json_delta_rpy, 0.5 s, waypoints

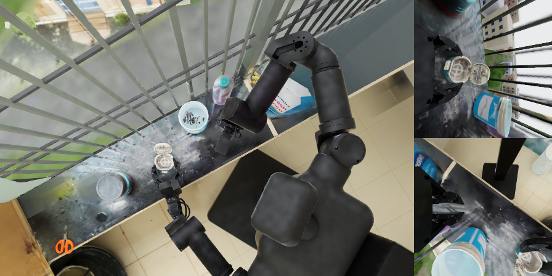R 300 -185 80, 3 -1 -100, 99 16 2, 22. L 455 83 14, 66 -56 -50, -65 -76 0, 76. Camera 286 9 1407, 5 -8 -100, -85 -53 0

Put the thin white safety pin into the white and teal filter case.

{"right": {"position": {"x": -13.0, "y": -2.9, "z": -45.9}, "rotation": {"roll": 0.5, "pitch": 1.3, "yaw": -4.0}, "grip": 0.21}, "left": {"position": {"x": 7.8, "y": -12.7, "z": -0.8}, "rotation": {"roll": 0.0, "pitch": 0.1, "yaw": -0.1}, "grip": 0.63}}
